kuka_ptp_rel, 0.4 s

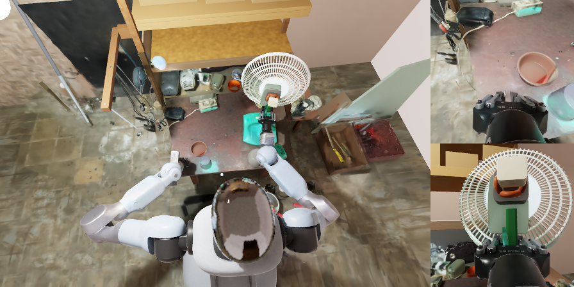R joints -44 54 -5 102 34 1 44, 655 -250 260, 98 -14 10, -14 -99 -1, 34. L joints 35 -27 26 -116 -91 29 -44, 462 231 13, 56 -10 -82, -17 -98 1, 20. Camera -34 52 1243, 43 -1 -90, -5 -100 -2

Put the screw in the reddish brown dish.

R: GRIP(0.0)
L: PTP_REL {A1 -1.85, A2 0.35, A3 2.57, A4 0.25, A5 -0.29, A6 -1.09, A7 0.04}
L: GRIP(8.0)
